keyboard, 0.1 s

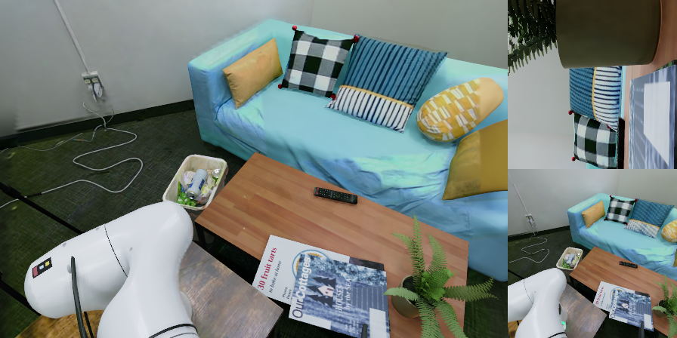R 296 866 178, 26 -2 97, 1 100 2, 17. Camera 887, -1 73 69, 100 1 0

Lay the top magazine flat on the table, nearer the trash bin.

> x17
